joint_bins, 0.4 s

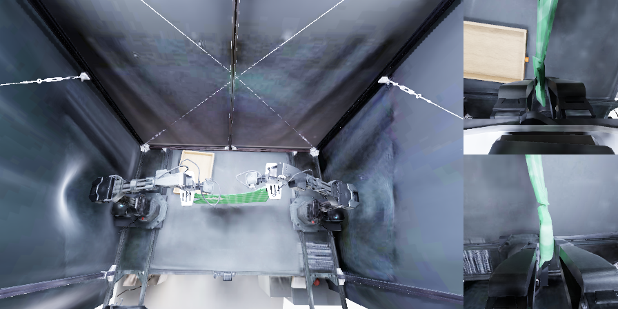R joints -10 -7 -21 -2 115 -11, 50 -174 382, 4 3 -100, 100 2 4, 11. L joints 5 -13 2 2 99 1, 35 188 302, 2 -2 -100, -100 -5 -2, 9. Camera -213 11 1245, 44 -2 -90, 2 -100 3

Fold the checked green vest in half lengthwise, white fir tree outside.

129 128 132 133 128 136 0 132 130 124 127 135 138 0
